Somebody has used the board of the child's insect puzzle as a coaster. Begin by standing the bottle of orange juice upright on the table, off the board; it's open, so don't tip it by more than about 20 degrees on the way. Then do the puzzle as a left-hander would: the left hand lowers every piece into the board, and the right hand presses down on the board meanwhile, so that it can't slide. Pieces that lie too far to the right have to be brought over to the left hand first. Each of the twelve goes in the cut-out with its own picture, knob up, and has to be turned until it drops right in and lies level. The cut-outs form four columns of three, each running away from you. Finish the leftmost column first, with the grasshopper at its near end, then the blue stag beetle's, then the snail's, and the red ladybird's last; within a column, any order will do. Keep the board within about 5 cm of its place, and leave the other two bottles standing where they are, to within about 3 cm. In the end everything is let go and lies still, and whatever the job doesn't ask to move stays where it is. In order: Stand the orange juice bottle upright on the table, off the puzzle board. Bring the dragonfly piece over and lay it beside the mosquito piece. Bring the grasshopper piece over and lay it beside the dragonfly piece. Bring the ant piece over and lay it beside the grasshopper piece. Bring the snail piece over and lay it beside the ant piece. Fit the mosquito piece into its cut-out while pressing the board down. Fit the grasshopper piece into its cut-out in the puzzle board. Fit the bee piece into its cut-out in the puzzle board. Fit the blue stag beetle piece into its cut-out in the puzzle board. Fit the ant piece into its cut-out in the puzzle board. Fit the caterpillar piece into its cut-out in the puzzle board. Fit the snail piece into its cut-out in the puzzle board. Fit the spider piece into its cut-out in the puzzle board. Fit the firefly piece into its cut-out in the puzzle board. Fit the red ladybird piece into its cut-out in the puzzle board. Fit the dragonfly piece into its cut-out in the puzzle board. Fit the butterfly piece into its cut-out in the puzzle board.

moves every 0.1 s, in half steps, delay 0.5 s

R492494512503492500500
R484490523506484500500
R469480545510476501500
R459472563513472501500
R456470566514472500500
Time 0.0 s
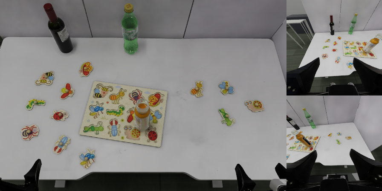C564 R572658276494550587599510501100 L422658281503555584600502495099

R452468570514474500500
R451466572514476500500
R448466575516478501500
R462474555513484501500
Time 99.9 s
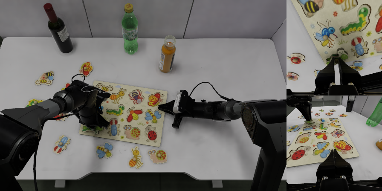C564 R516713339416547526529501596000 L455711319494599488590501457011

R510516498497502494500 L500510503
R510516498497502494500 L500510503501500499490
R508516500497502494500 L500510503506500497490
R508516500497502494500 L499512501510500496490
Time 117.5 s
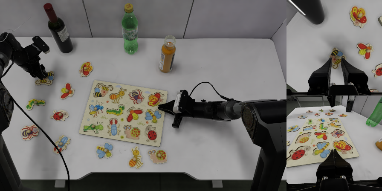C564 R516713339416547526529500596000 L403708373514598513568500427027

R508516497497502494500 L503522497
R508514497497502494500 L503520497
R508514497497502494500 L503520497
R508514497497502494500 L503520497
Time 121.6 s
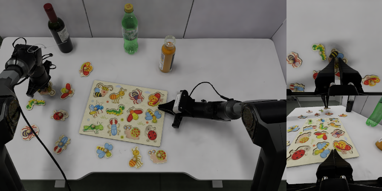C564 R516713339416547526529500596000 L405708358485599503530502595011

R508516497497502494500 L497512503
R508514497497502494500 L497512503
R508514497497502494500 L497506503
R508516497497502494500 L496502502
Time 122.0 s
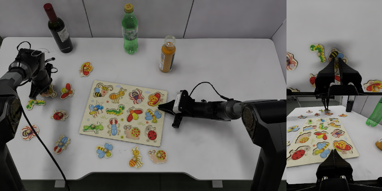C564 R516713339416547526529500596000 L405712357483598504527501596011

R507514498497502494500 L497502500
R508514497497502494500
R508516497497502494500
R508516497497502494500
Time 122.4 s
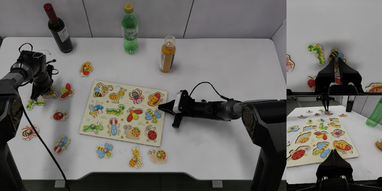C564 R516713339416547526529500596000 L405714358483598504527500596011

R508514497497502494500
R508514497497502494500
R510516498497502494500
R508516497497502494500
R507514498497502494500
R507514498497502494500
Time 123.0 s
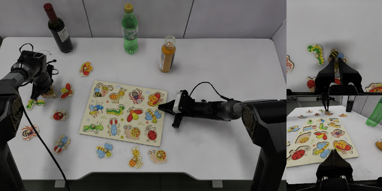C564 R516713339416547526529500596000 L405714358482598505528500596011

R508514497497502494500
R508514497497502494500
R508514497497502494500 L499502499499500501517
R508516497497502494500 L499502499499500501517
R508516497497502494500 L500492497500500500514
R508516497497502494500 L501482499
R508514497497502494500 L501462499
R508514497497502494500 L503442500
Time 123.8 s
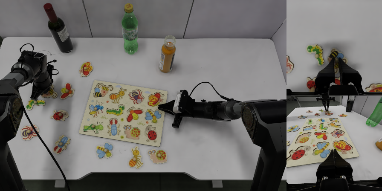C564 R516713339416547526529500596000 L405714358482598505528500596012

R508514497497502494500 L501424501
R508514497497502494500 L502410507
R508516497497502494500 L504428510496544502500
R508516497497502494500 L504452507486588506500
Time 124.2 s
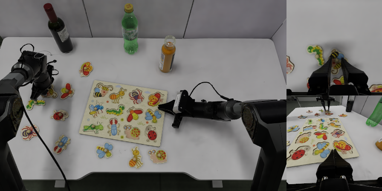C564 R516713339416547526529500596000 L404714358481598505528501596027

R510514498497502494500 L504470507479624508500
R508514497497502494500 L506474508476636508500
R508514497497502494500 L506474508476640508500
R508516497497502494500 L504474507476640508500
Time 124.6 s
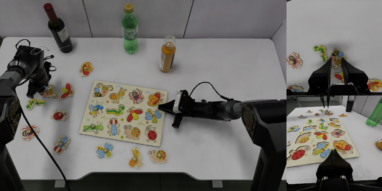C564 R516713339416547526529500596000 L404707357480598503530503595027

R508516497497502494500 L504474507476642508500
R510514498497502494500 L504474507476642508500
R510514498497502494500 L504476507476640508500
R508514497497502494500 L503476506476640508500
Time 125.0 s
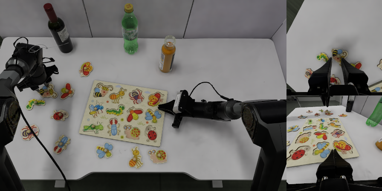C564 R516713339416547526529500596000 L404705357479598502580516558027

R508514497497502494500 L503476506487598496500
R508516497497502494500 L504476507497558483500
R508516497497502494500 L504478507505526472500
R508514500497502494500 L503476508508516466500
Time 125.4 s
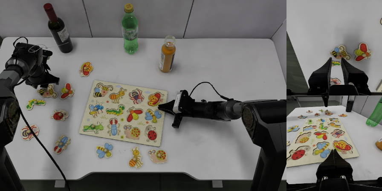C564 R516713339416547526529500596000 L405705357478598502596522481027

R508514497497502494500 L503482511512514464500
R508514497497502494500 L505490513512514464500
R510516498497502494500 L503488514511510474500
R508516497497502494500 L505494513510506484500
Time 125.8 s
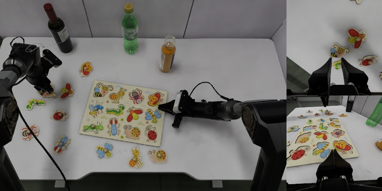C564 R516713339416547526529500596000 L405706356483599502573514433027

R508516497497502494500 L503500511508502491500
R508514497497502494500 L504504510507500493500
R508514497497502494500 L503506508506500494500
R510514498497502494500 L500506508506500494500
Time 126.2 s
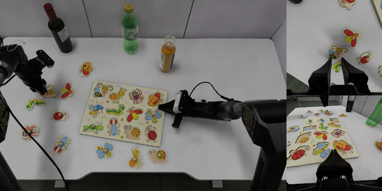C564 R516713339416547526529500596000 L405706356502600504569502428027

R508516497497502494500 L500500508506500494500
R508516497497502494500 L500494508504500496500
R510514498497502494500 L503490508
R508514497497502494500 L503488508
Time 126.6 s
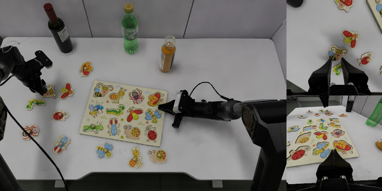C564 R516713339416547526529500596000 L405707356506600506568500427027

R507516498497502494500 L502486510506500497500
R508516497497502494500 L502486510506500497500
R508516497497502494500 L500486508
R510516498497502494500 L499488507
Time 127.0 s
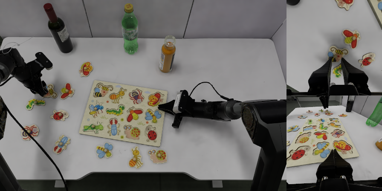C564 R516713339416547526529500596000 L405709356508600506568499426027

R508514497497502494500 L499488507
R508514497497502494500 L499490504
R508516497497502494500 L499492504
R508516497497502494500 L500494503
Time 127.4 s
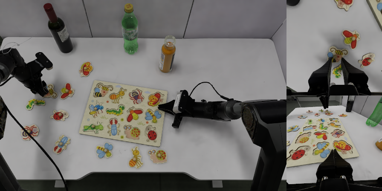C564 R516713339416547526529500596000 L406709356509599506568499426027

R508516497497502494500
R508514497497502494500
R508514497497502494500
R508516497497502494500
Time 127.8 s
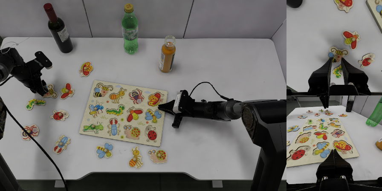C564 R516713339416547526529500596000 L406709357509599507568499426027

R510516498497502494500 L500516503
R508514497497502494500 L500530506500498500500
R508514497497502494500 L502540504
R508516497497502494500 L501548499
R508516497497502494500 L504544493
R508514497497502494500 L504538490
R510514498497502494500 L504528490
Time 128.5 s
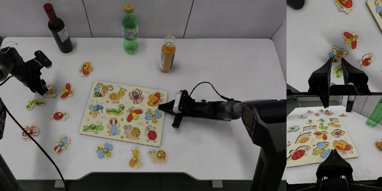C564 R516713339416547526529500596000 L405708357509599509568500427027

R508516497497502494500 L504524490
R508516497497502494500 L505520489
R508516497497502494500 L505520489
R508514497497502494500 L505520489494500500492
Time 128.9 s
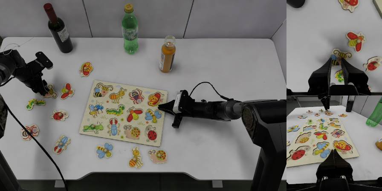C564 R516713339416547526529500596000 L405712359508599511569502427027

R508516497497502494500 L505520489494500500492
R508514497497502494500 L504518490496500499476
R508514497497502494500 L503512494497500500480
R508516497497502494500 L500488497499500499490
R508516497497502494500 L500472497499500499490
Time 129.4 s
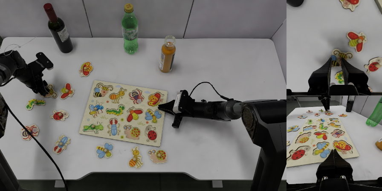C564 R516713339416547526529500596000 L405713359508599511569502427026

R508514497497502494500 L507442496497498500490
R508514497497502494500 L516412498497494500490
R510516498497502494500 L541416500499482501490
R508514497497502494500 L565436501496472504490
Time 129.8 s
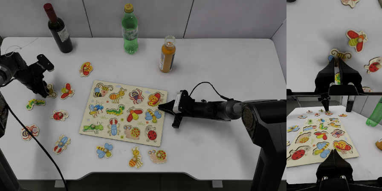C564 R516713339416547526529500596000 L405715358509599509569501427011

R508514497497502494500 L562462498494472503490
R508516497497502494500 L568476495494468503490
R508516497497502494500 L571478498496466504490
R508514497497502494500 L559480499496468504490
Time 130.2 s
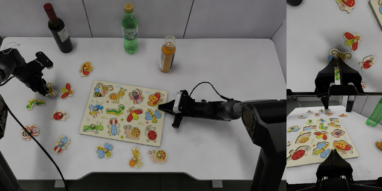C564 R516713339416547526529500596000 L407708357509599507571498429011

R508514497497502494500 L566482497496468504490
R508514497497502494500 L571480498497464506490
R508516497497502494500 L561482500497468506490
R508516497497502494500 L566482500499468507490
